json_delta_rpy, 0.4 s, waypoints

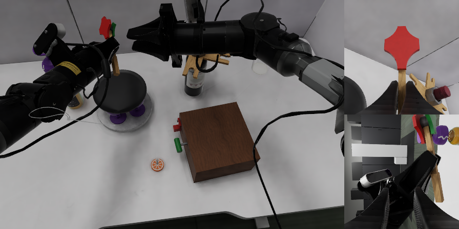R 404 28 337, 25 96 -15, 2 -16 -99, 23. L 439 93 284, 83 -42 -37, -4 -71 70, 8. Camera 17 1 694, 51 -5 -86, -10 -99 0

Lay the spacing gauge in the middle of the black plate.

{"right": {"position": {"x": 0.2, "y": -0.2, "z": -0.1}, "grip": 0.25}, "left": {"position": {"x": -15.1, "y": 5.2, "z": -35.0}, "rotation": {"roll": 23.9, "pitch": 4.3, "yaw": -16.3}, "grip": 0.00}}
